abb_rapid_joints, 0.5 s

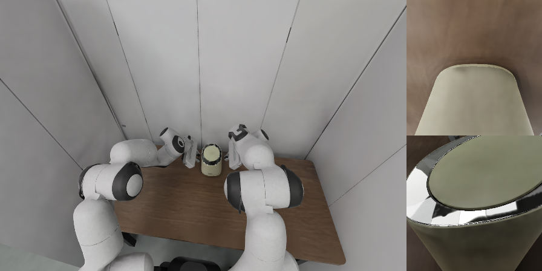R joints 18 19 -23 -117 56 118 -80, 582 -190 120, 4 64 -77, 100 -8 -2, 0. L joints 11 29 -31 -109 -37 137 -29, 598 -16 106, -5 -64 -77, 100 -8 0, 29. Camera -74 -61 1019, 69 1 -73, 0 -100 -1
T_ROB_R: MoveAbsJ [18.0,19.1,-23.3,-116.6,56.2,117.9,-79.6], vmax, fine, tool0;
T_ROB_R: g_MoveTo 0.0;
T_ROB_L: MoveAbsJ [11.2,29.5,-30.8,-109.1,-37.5,136.8,-28.8], vmax, fine, tool0;
T_ROB_L: g_MoveTo 29.1;

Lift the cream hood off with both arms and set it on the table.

T_ROB_R: MoveAbsJ [17.8,20.7,-22.9,-116.2,57.7,118.8,-81.2], vmax, fine, tool0;
T_ROB_L: MoveAbsJ [11.3,29.5,-30.8,-109.1,-37.5,136.7,-28.8], vmax, fine, tool0;
T_ROB_L: g_MoveTo 29.8;
